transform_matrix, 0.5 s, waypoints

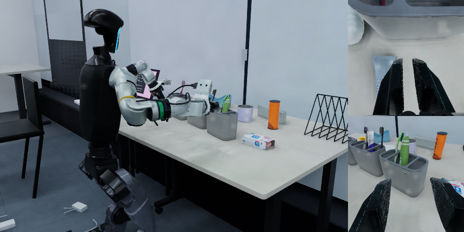R 276 -286 174, 88 46 -15, 46 -89 -2, 45. L 395 198 79, 49 -11 -86, -16 -99 3, 9. Camera -510 -1138 450, 56 78 -27, 81 -59 -1
right matrix: 0.141 0.458 0.878 0.276 0.053 -0.889 0.456 -0.286 0.989 -0.018 -0.150 0.174; gripper: 0.045
left matrix: 0.855 -0.164 0.492 0.395 -0.127 -0.986 -0.108 0.198 0.503 0.030 -0.864 0.079; gripper: 0.009

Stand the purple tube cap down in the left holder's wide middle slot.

right matrix: 0.141 0.459 0.877 0.276 0.054 -0.888 0.456 -0.286 0.989 -0.017 -0.150 0.174
left matrix: 0.953 -0.110 0.284 0.372 -0.103 -0.994 -0.038 0.231 0.286 0.007 -0.958 0.070; gripper: 0.045
